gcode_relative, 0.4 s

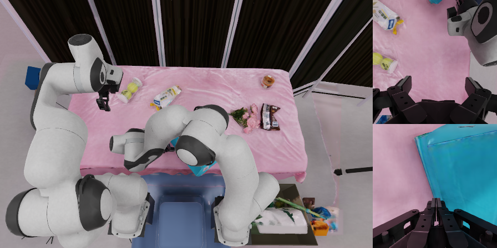R 281 77 59, 21 -75 -63, 17 -61 78, 1. L 366 329 370, -3 0 -100, -100 1 3, 85. Camera -147 -28 1199, 46 3 -89, 7 -100 1

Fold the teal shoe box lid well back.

T1 G91 G1 X0.0 Y0.1 Z0.3 A0.0 B0.0 C0.0 S0.5
